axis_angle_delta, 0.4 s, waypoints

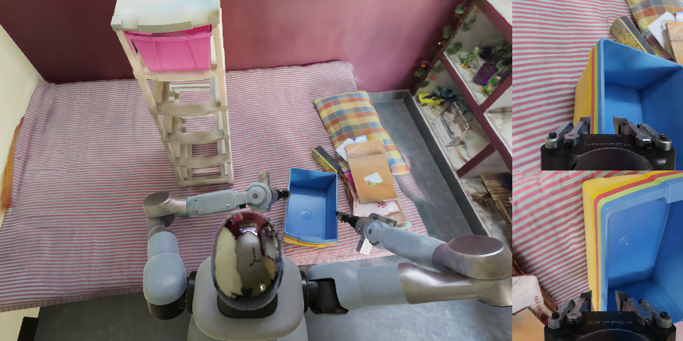R 349 -392 194, 58 16 -80, 15 94 30, 32. L 439 -167 199, 41 -46 -79, -15 -89 44, 30. Camera -111 -1 1313, 52 -3 -86, -1 -100 2

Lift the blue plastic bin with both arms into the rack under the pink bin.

right position: 1.1 0.5 -1.6; rotation: 0.23 0.03 0.97 0.5; gripper: 0.0
left position: 0.7 -0.8 -1.8; rotation: 0.39 0.45 0.80 0.4; gripper: 0.0
